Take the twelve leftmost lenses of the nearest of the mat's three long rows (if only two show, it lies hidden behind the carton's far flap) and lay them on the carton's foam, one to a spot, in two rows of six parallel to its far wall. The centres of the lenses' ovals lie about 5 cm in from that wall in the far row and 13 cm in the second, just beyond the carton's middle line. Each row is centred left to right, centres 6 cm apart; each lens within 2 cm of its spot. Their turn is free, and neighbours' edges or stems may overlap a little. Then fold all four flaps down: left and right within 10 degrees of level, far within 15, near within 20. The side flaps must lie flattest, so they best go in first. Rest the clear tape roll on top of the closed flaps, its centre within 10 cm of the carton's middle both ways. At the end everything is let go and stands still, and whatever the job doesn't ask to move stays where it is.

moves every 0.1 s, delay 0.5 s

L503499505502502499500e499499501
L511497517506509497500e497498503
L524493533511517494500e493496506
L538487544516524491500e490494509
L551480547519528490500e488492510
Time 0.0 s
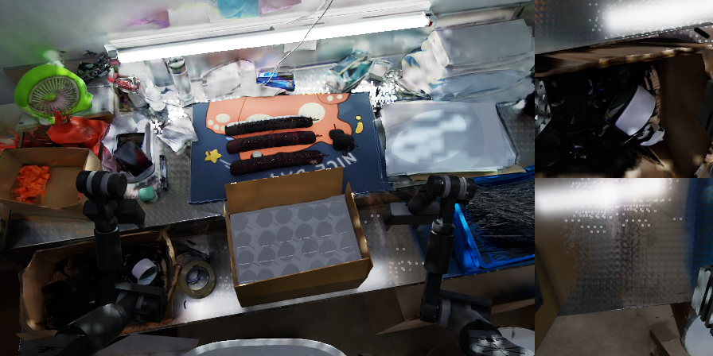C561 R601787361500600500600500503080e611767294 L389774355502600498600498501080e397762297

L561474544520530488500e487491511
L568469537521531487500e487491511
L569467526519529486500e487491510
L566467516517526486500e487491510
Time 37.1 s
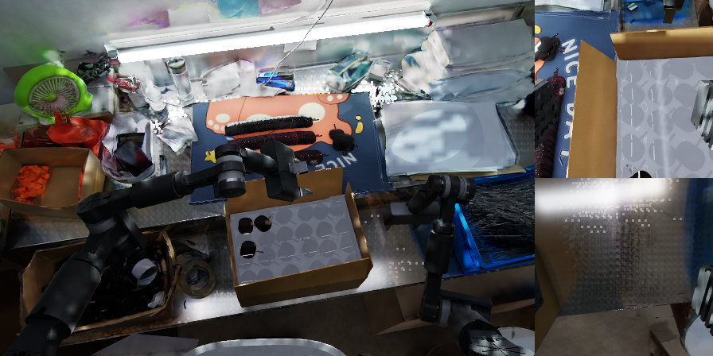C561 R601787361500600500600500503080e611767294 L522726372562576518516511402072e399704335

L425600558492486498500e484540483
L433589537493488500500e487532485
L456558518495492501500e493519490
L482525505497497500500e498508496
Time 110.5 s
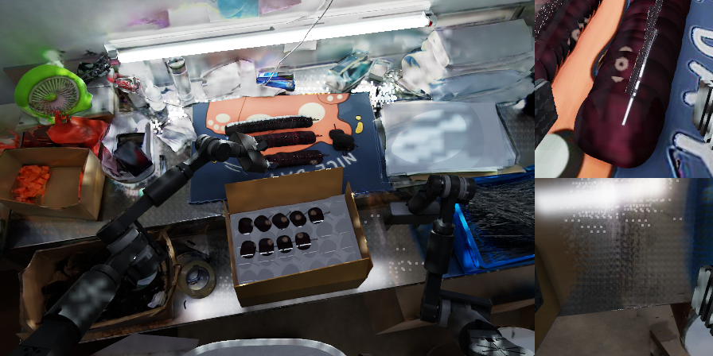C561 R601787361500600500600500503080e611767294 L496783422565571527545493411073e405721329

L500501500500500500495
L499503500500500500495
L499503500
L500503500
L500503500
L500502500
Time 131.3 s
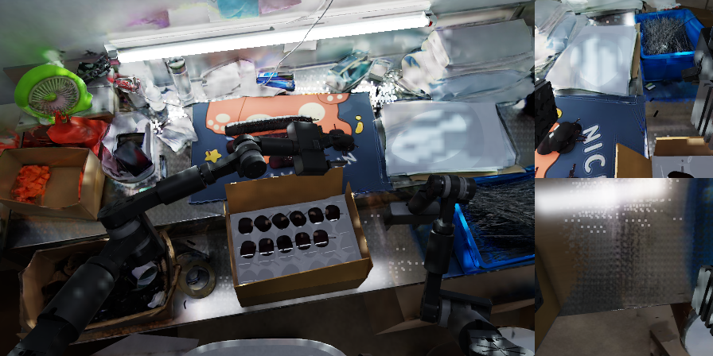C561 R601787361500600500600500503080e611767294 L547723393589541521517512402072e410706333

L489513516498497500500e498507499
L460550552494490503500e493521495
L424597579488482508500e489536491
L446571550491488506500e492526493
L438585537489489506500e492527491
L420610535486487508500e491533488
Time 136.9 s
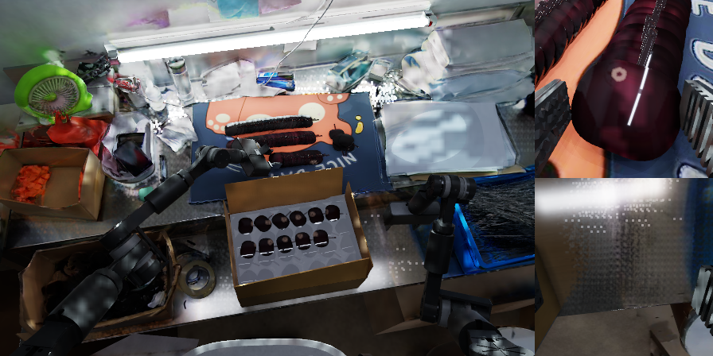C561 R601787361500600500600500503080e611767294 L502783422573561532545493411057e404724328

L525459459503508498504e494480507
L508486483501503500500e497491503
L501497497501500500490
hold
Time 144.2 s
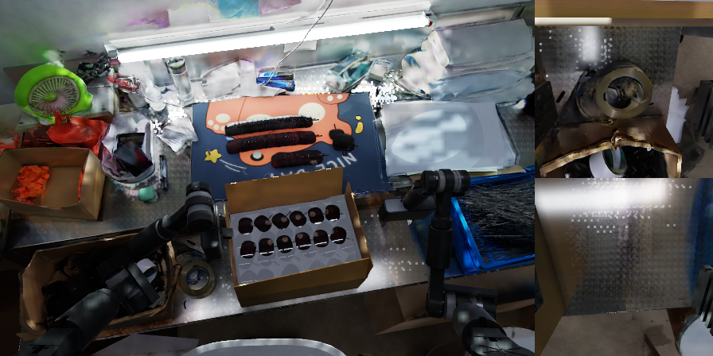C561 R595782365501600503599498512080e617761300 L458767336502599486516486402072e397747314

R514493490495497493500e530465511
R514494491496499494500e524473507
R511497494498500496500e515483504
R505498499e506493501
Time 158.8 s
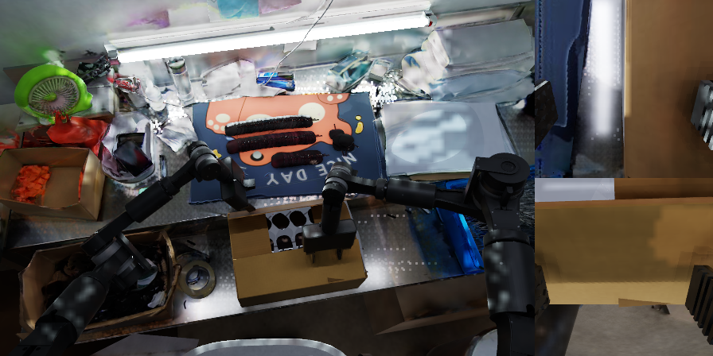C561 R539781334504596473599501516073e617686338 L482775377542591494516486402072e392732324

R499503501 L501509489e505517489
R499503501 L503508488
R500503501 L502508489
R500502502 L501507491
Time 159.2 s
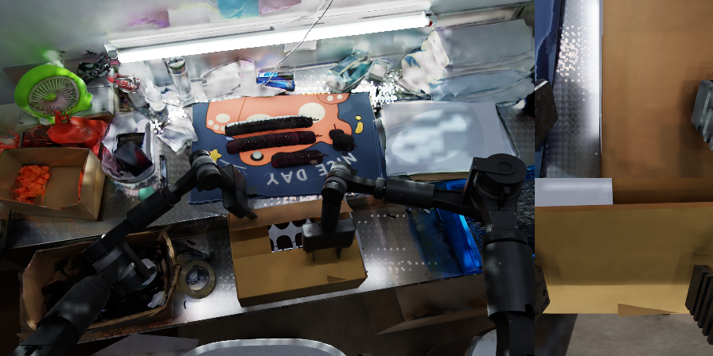C561 R539782334504596473599501516073e617687338 L483778372542590494516486402072e392737321

R500502501 L501506493
L501506495e505509493
L500507496e505510492
L502506495
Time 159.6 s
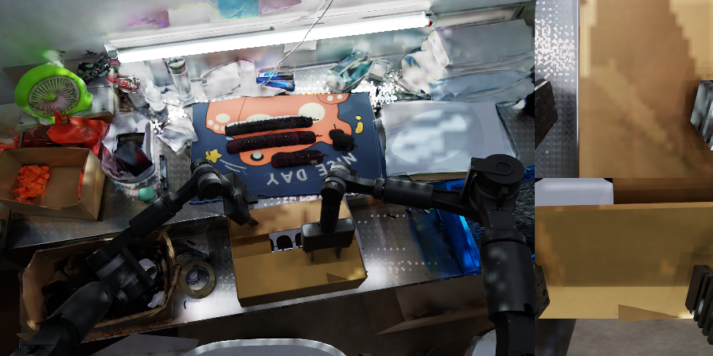C561 R539783335504596473599501516073e616688338 L484781368542590494516486402072e392742318

L501506496
L501504498
L500504498
L500504498
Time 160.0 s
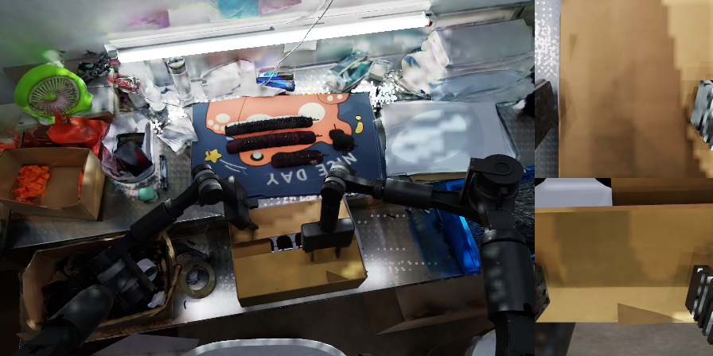C561 R539784335504596473599501516073e616688338 L484784366542591494516486402072e392744316

L500504497
R500494500 L500496498e504503497
R500488501 L500489499e505500500
R500487501 L502488500
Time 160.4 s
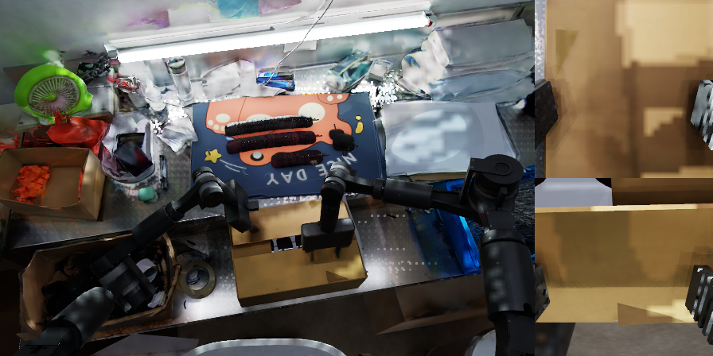C561 R539784335504596473599501516073e616688338 L484786365542590494516486402072e393746315

R500493501 L501493501
R500498501 L500498501
hold
hold
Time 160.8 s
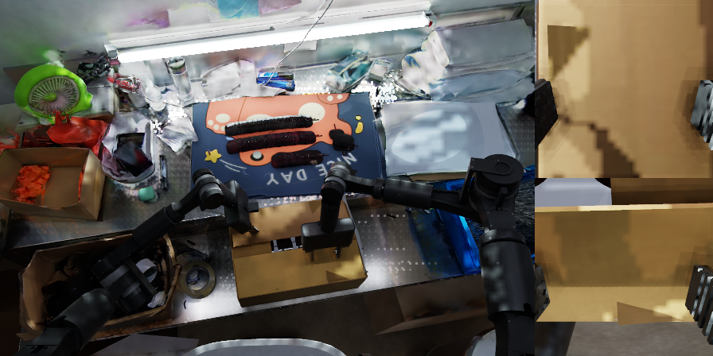C561 R539782335504596473599501516073e616687338 L484785364542591494516486402072e393747314

R504498503e505503499
R516493511501498502500e521510494
R533488522502498505500e542519485
R554485532503500505500e558525476
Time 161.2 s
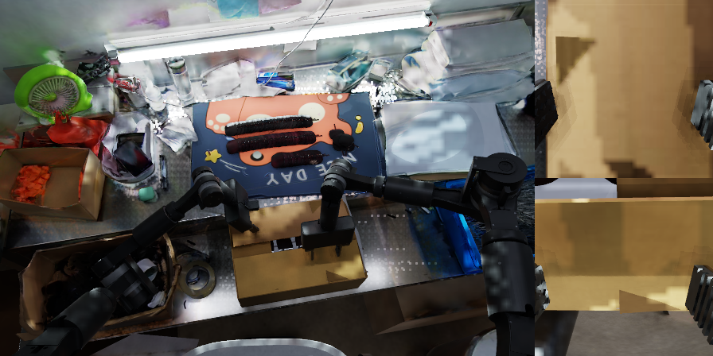C561 R539780335504596473599501516073e618687338 L484783364542591494516486402072e394746314

R573483537505501503500e565525468
R586482536506503501500e565522462
R590482531507504499500e559516460
R581485521506505497500e547510464
R554490511503504497500e529505476
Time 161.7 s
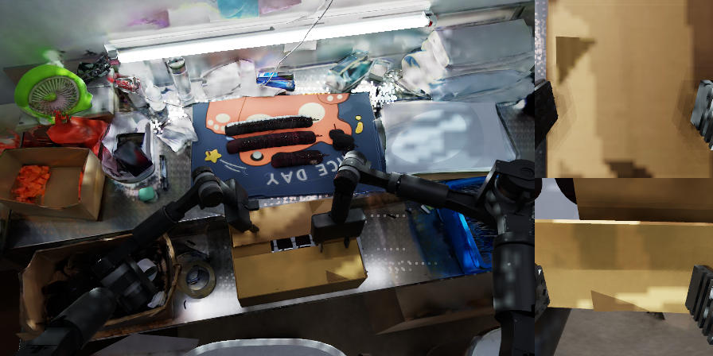C561 R551775345500597477598504520073e631692333 L484783364542591494516486402072e394746314

R522496504e512502490
R504499500
hold
hold
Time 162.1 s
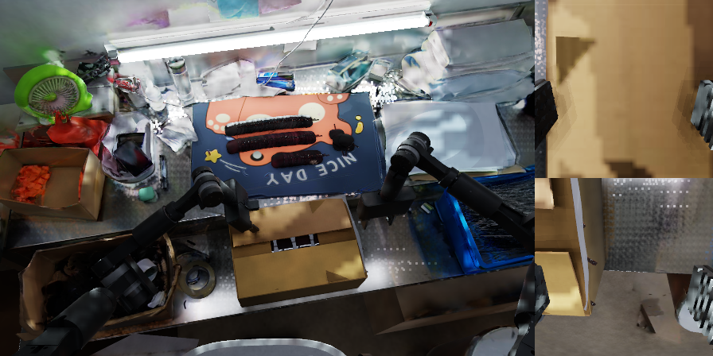C561 R586768358501599486598501518073e652699322 L484783364542591494516486402072e394746314

hold
L497500498500500501500e500501499
L487500493499499505500e499503497
L474500487499498509500e498506495
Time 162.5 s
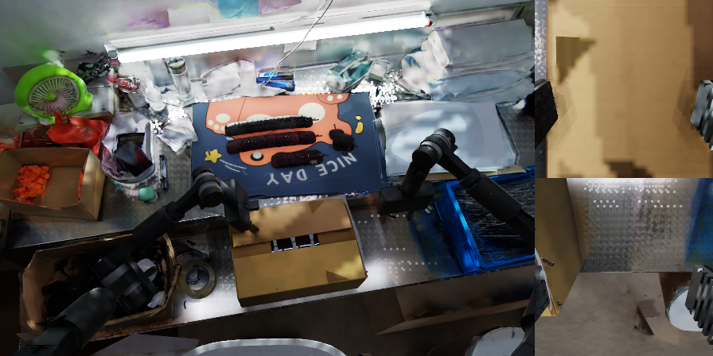C561 R591767359502599487599500516073e657699317 L484783364542591494516486402072e394747314

L463499483499498512500e496509493
L454497481499497515500e496510491
L448494480500495517500e495511490
L444492479501493517500e494512489
L443490480501492516500e494513488
L446489481501492515500e495512489
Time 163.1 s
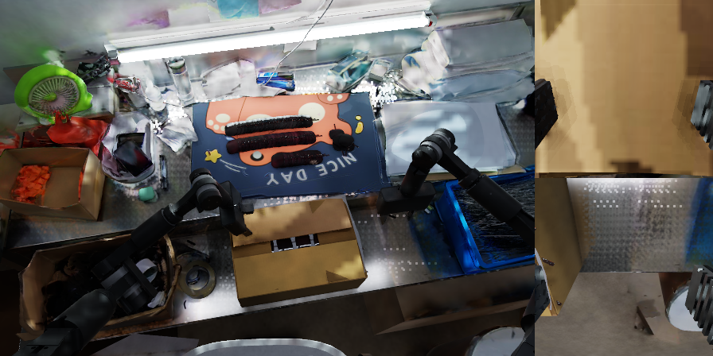C561 R591767359502599487599500516073e657699317 L474783359530595493520486403072e393749312

L455489482501493513500e496509490
L465491486501494510500e497507493
L479495492501496506500e498505495
L493498496e499502498
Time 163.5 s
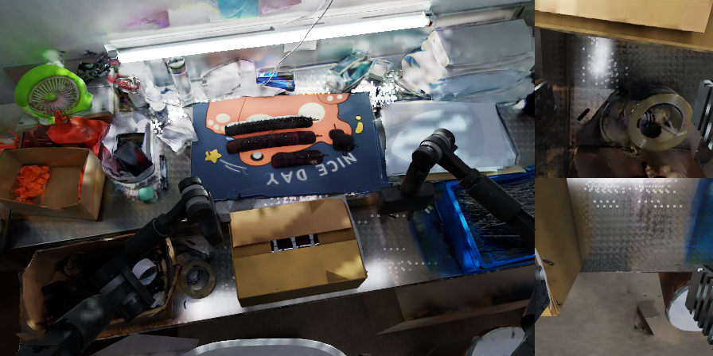C561 R591767359502599487599500516073e657699317 L451779350505600494532493406072e392753309

hold
hold
hold
hold
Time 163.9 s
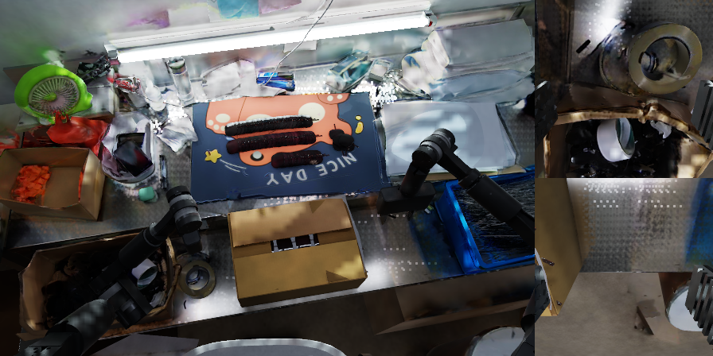C561 R591767359502599487599500516073e657699317 L436775344490599495541500409072e390756306

L501511500500500499500e499506493
L502539497499499498500e498520477
L502569491e497534458
L499585483e497539446
L495580478499500502500e497535446
L494555480e498523461
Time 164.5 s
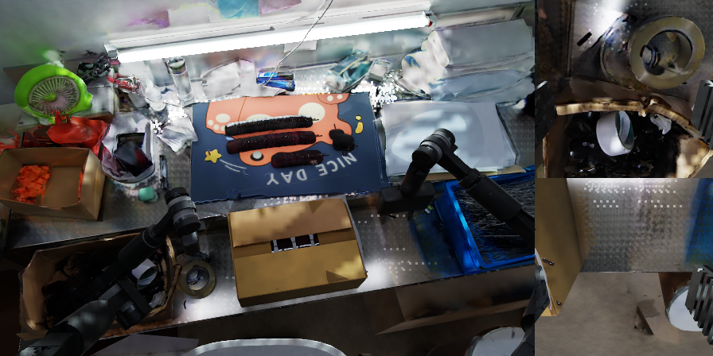C561 R591767359502599487599500516073e657699317 L436776344491599496541500409072e390759302

L497524488e499509483
L499505496
L500500500
hold
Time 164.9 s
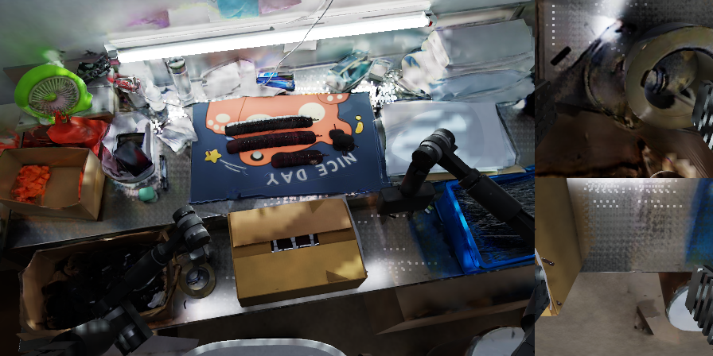C561 R591767359502599487599500516073e657699317 L436806340491600497542501409072e390769289

hold
L500506500500501500492
L501512500500501500492
L500514499
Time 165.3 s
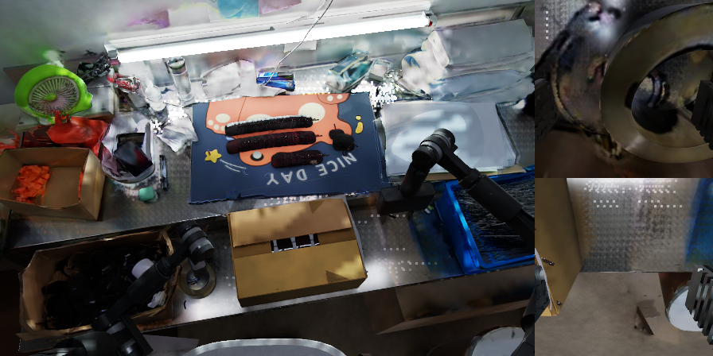C561 R591767359502599487599500516073e657699317 L435812337490599495542500409072e389773281

L499511499
L499510499
L500510500
L500510500
L500510499
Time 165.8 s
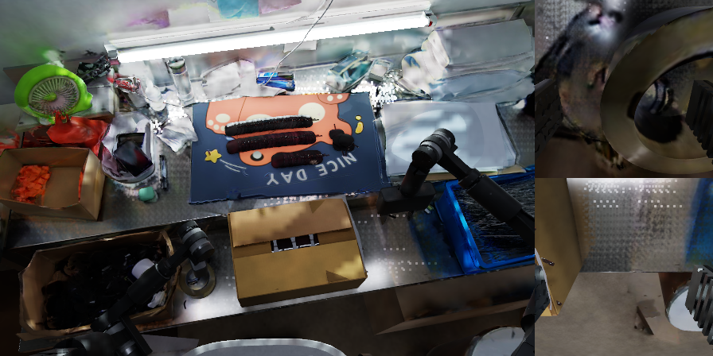C561 R591767359502599487599500516073e657699317 L435815337491599496541500409066e389773280

L499509499
L499505499
L500502500500500500460
L500500500500500500460
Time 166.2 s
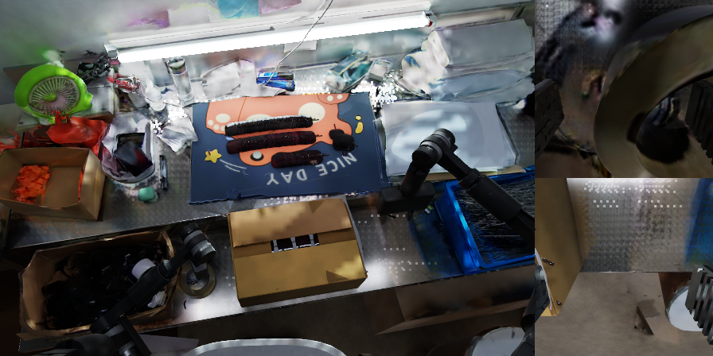C561 R591767359502599487599500516073e657699317 L435819338491599496541500409066e388774279

L500500500500500500460
L500500500500500500468
L500500500500500500475
L500500500500500500477
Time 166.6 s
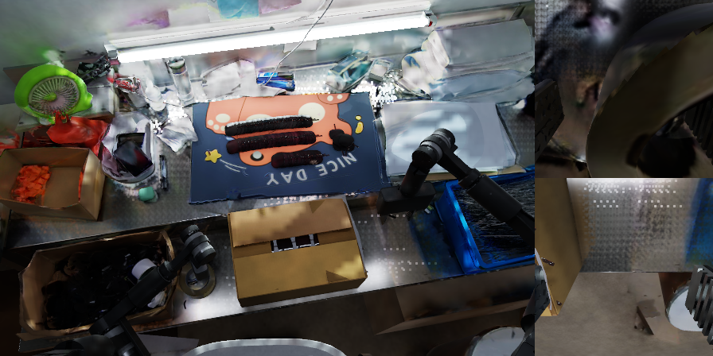C561 R591767359502599487599500516073e657699317 L435822337491599496541500409050e388774278

L500500500500500500477
L500500500500500500477
L503499501
L505498501
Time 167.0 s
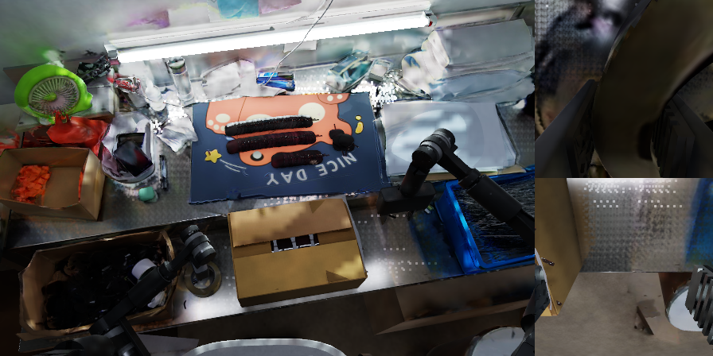C561 R591767359502599487599500516073e657699317 L435822338491599496542500409024e388774279

L505497501
L505497501
L505497501
L505497501
L504497501
L504498501
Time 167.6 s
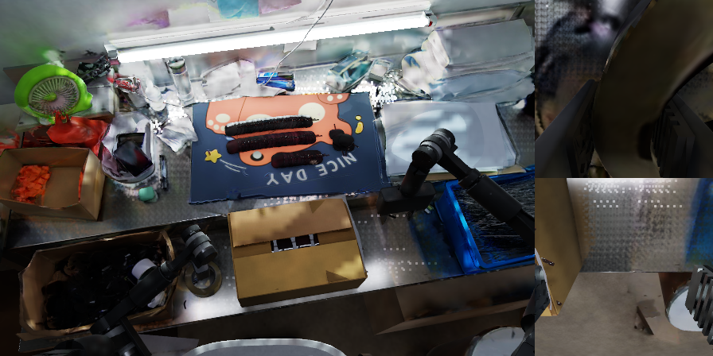C561 R591767359502599487599500516073e657699317 L436821338490599496541500409024e389774279

L503498501
L503498500
L503498500
L503498501
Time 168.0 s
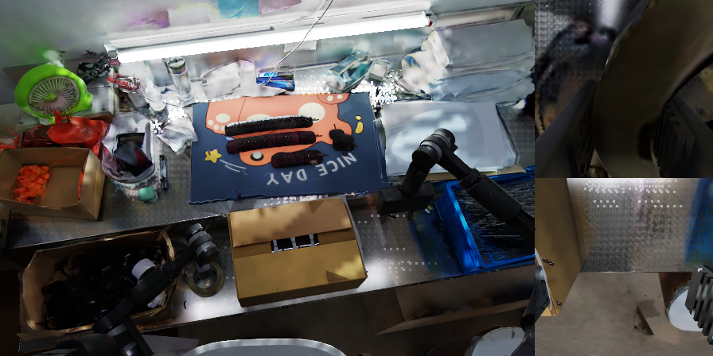C561 R591767359502599487599500516073e657699317 L438821338490599495541500409024e390774280

L502498501
L502499501
L503499501
L503498500
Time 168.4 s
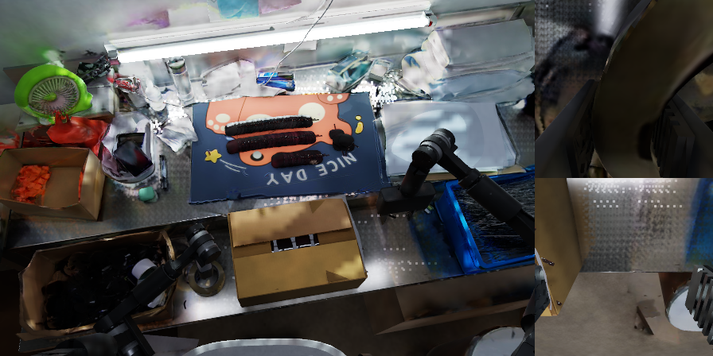C561 R591767359502599487599500516073e657699317 L439820338491599495541500409024e391774280

L503498500
L502498501
L502498501
L503499501
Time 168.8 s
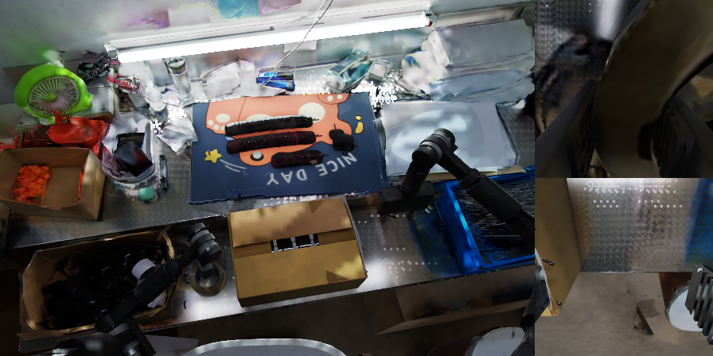C561 R591767359502599487599500516073e657699317 L440820338490599495541500409024e392774281

L502499500
hold
hold
hold
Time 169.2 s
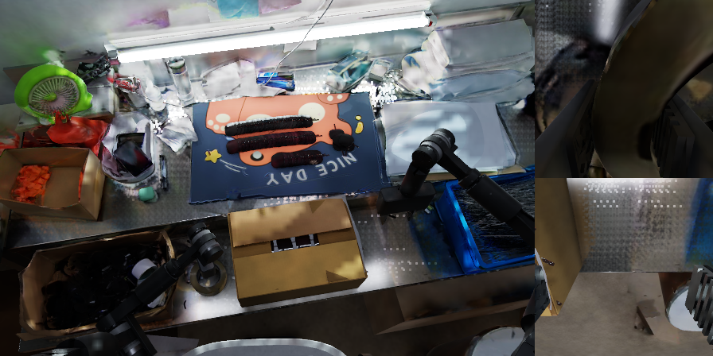C561 R591767359502599487599500516073e657699317 L440819338491599495541500409024e393773281

hold
L502489505e500495509
L505460515499498498490e501483530
L507424525499497497490e500466553
L505399529e500451567
L500392525503502501490e500443566
L496405517504503502490e500446555
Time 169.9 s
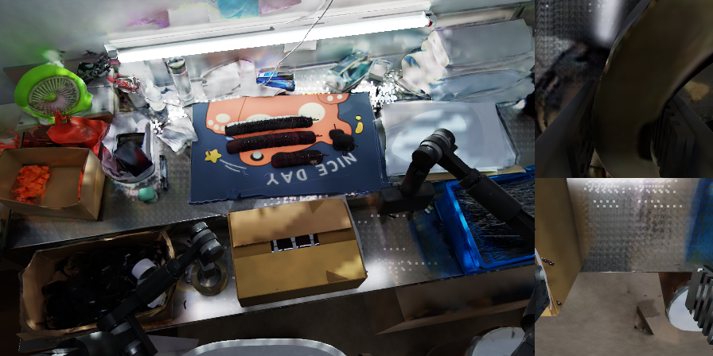C561 R591767359502599487599500516073e657699317 L441817338490599495541499409024e393770286

L496437511504502502490e500462534
L498473506e500483514
L500494502
hold
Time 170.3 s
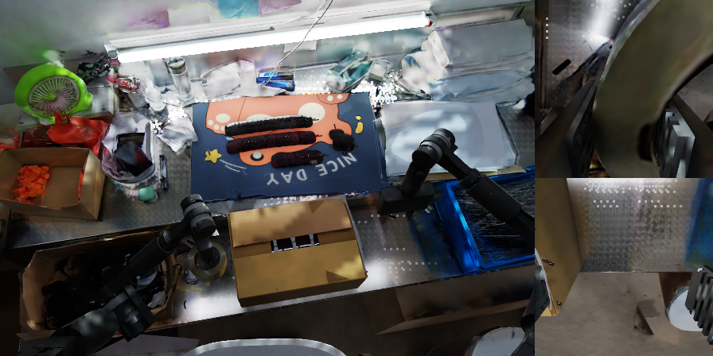C561 R591767359502599487599500516073e657699317 L442782346492599492543496410024e392758303

hold
hold
L504500501500499499490e502499501
L516502502500495499490e509497503
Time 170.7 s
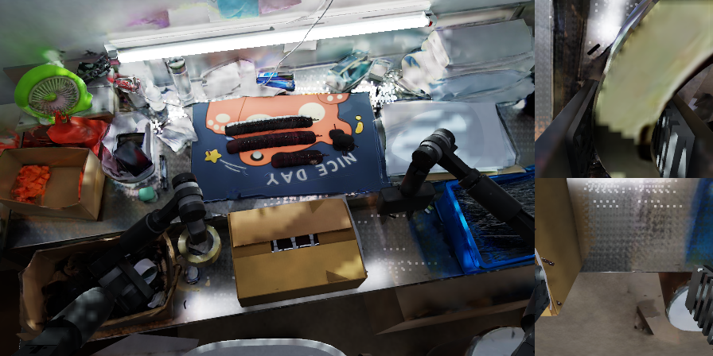C561 R591767359502599487599500516073e657699317 L441766348490599495542500409024e392746315

L531504502499489499490e519493505
L543505502499485499490e527490507
L552506502499482499490e533487507
L558506501499479500490e538485507
L560505499500479501490e540482506
L558503498500479501490e539482505
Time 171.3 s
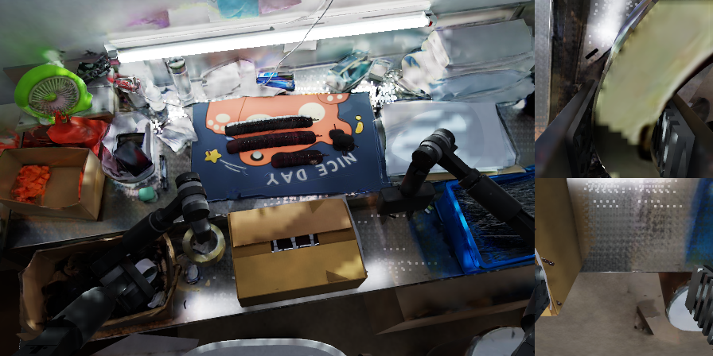C561 R591767359502599487599500516073e657699317 L448767349492599494550499413024e397744316

L551502497500481501490e535482503
L544502496501483501490e530484501
L533501497501487501490e523488500
L520500497500493500490e514492500
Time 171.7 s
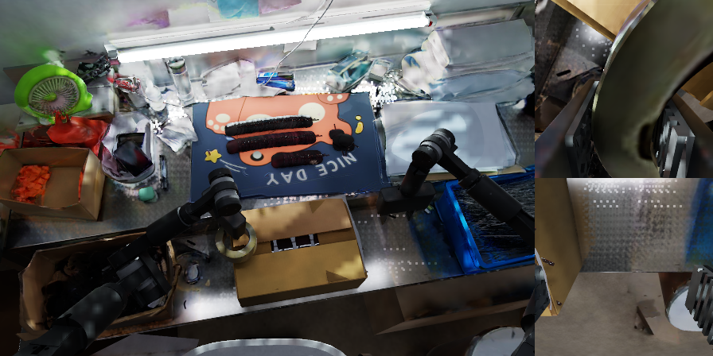C561 R591767359502599487599500516073e657699317 L470770351494599491575498433024e409739319

L508499499e505497500
hold
hold
hold
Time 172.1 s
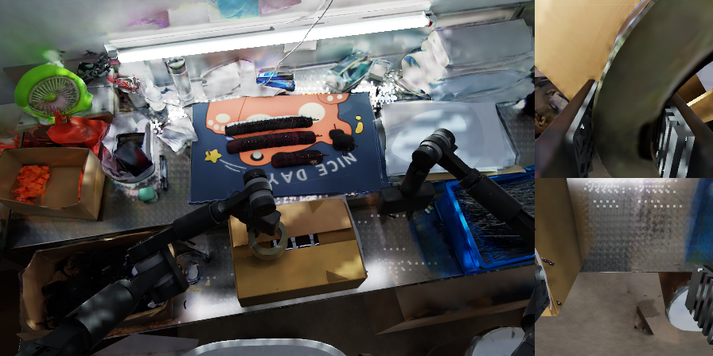C561 R591767359502599487599500516073e657699317 L488772350495599491589500455024e421733320

hold
L500504500
L500507500
L500508499
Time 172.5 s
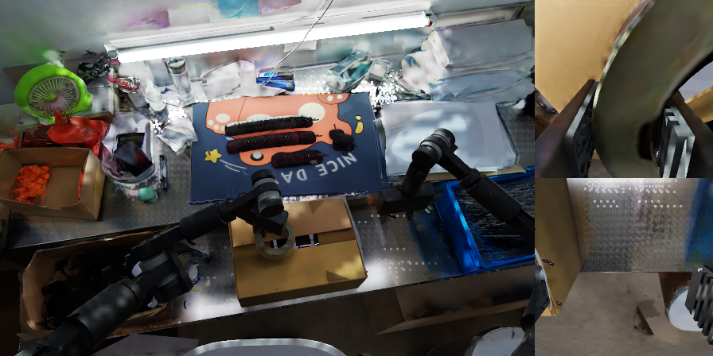C561 R591767359502599487599500516073e657699317 L490772350495599490590500457024e423732320

L500507499
L500506500
L499506500
L499506500
L499505500
L500504500
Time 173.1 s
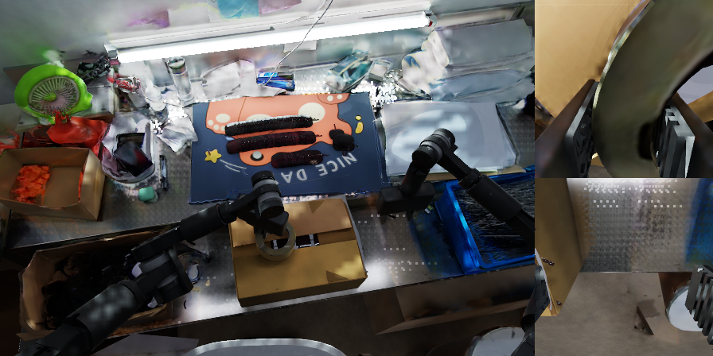C561 R591767359502599487599500516073e657699317 L491774350496599490590500457024e423733320

L500504500
L500504500
L500504500
L500503499
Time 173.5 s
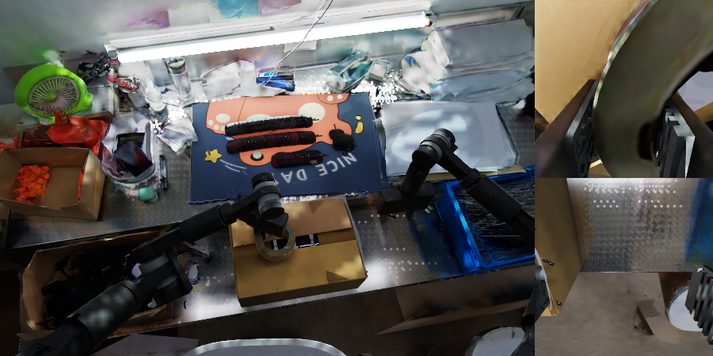C561 R591767359502599487599500516073e657699317 L490776350496599490590500457024e423734319

L499503499
L499503500
L500503500
Le503504496
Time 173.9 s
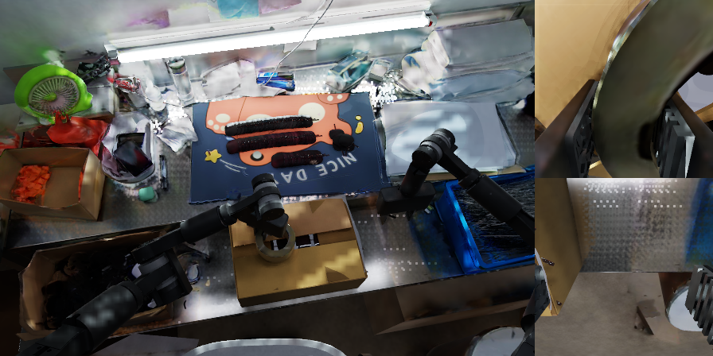C561 R591767359502599487599500516073e657699317 L491777350496599490590500457024e423734319

L500502500e503504496
L501502499
L500502500
L500502500
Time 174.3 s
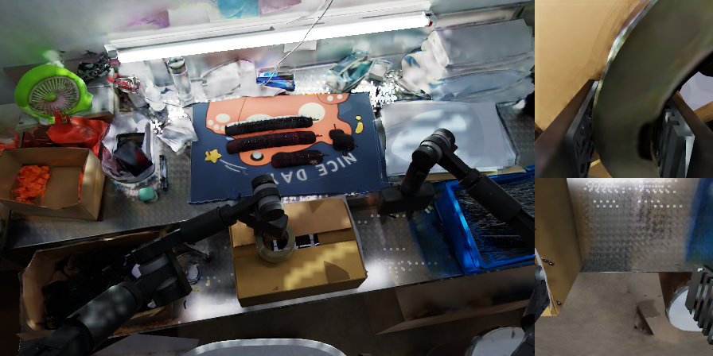C561 R591767359502599487599500516073e657699317 L490779350496599490590500457024e423735318

L499503500
L499503500
L500502500
L500501500500500500532
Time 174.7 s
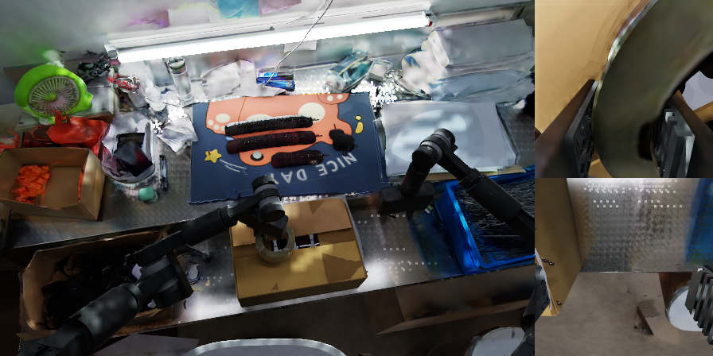C561 R591767359502599487599500516073e657699317 L490779350495599490590500457024e423736318

L500500500500500500532
L500500500500500500523
hold
hold
